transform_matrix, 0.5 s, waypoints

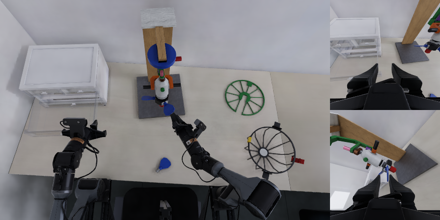R 308 -47 234, 86 47 -21, 3 -45 -89, 22. L 242 302 282, 78 1 -63, 3 -100 1, 34. Camera -6 -3 1088, 37 0 -93, 6 -100 2
right matrix: 0.516 0.028 0.856 0.308 -0.758 -0.450 0.472 -0.047 0.399 -0.892 -0.211 0.234; gripper: 0.022
left matrix: 0.625 0.026 0.780 0.242 0.024 -1.000 0.015 0.302 0.780 0.009 -0.626 0.282; gripper: 0.034

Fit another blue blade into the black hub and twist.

right matrix: 0.490 0.205 0.847 0.316 -0.661 -0.546 0.514 -0.057 0.568 -0.812 -0.132 0.244; gripper: 0.000
left matrix: 0.627 0.020 0.779 0.243 0.013 -1.000 0.015 0.302 0.779 0.001 -0.627 0.282
